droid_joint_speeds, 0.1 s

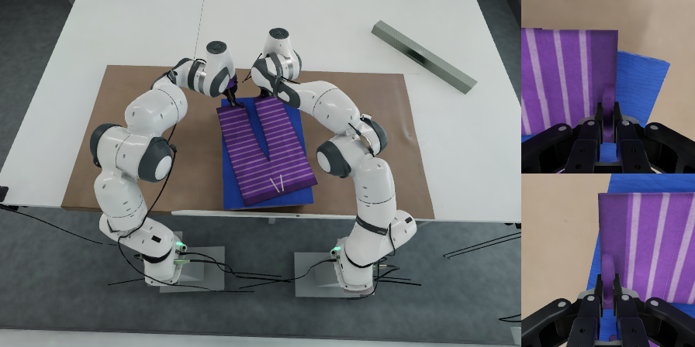R joints 29 38 -1 -68 8 111 98, 654 -5 141, 4 13 -99, -94 -33 -8, 12. L joints -25 14 -3 -103 -2 124 -132, 598 130 143, 9 -7 -99, 95 31 7, 12. Camera -197 -1 1182, 40 0 -92, 2 -100 1

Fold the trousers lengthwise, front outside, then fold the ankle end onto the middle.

[0.08, -0.37, -0.06, -0.35, -0.04, 0.18, 0.05, 1.00, -0.07, -0.22, -0.01, -0.06, 0.17, 0.02, -0.07, 1.00]
